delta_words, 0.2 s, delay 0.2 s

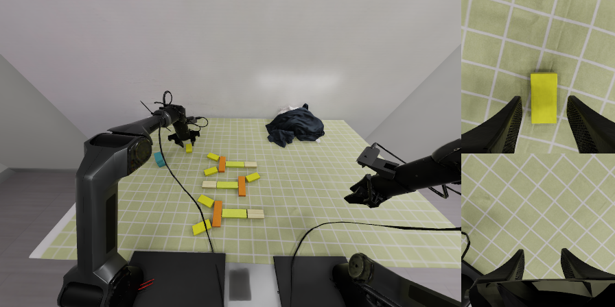R 394 387 188, -16 97 18, 76 1 65, 45. L -224 464 502, -6 97 24, 97 0 25, 45. Camera 504, 1 73 68, 100 -1 0

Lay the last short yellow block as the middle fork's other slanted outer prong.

R right 0 tipaway 0 open 1 L right 1 down 16 away 1 tipaway 0 open 1
